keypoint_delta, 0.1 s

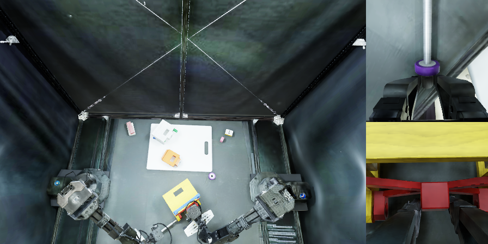R 62 1199 73, -41 71 58, 82 0 57, 22. L -171 1232 -85, -4 100 -3, 57 0 -82, 18. Camera 1254, 2 91 42, 100 -3 0

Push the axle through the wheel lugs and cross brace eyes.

R500500500518500512482500487 L501495502489501515510501485
